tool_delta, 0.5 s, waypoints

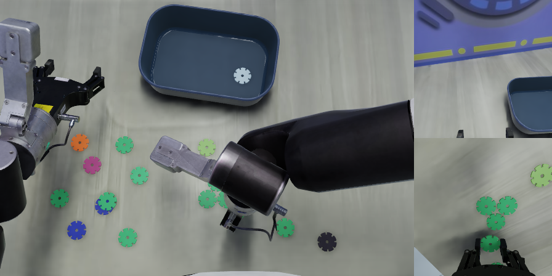R 48 819 114, 0 100 1, 50 -1 87, 32. L -216 701 312, 13 57 81, 99 1 -17, 69. Camera 858, -1 96 28, 100 1 0

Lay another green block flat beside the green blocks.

R521479509500500499492
